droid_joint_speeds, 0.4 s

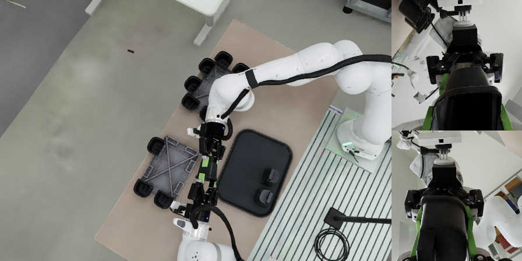R joints -13 41 50 -96 71 112 7, 504 121 237, -36 93 6, -64 -20 -74, 46. L joints -35 -12 31 -146 -102 109 9, 488 159 240, 31 -95 0, 63 20 75, 63. Camera 465 289 1528, 11 -19 -97, -86 -51 0

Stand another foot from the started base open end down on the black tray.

[-0.03, 0.00, 0.00, 0.00, -0.02, -0.02, 0.00, 0.94, 0.03, -0.05, 0.04, -0.04, 0.08, -0.03, -0.02, 0.14]
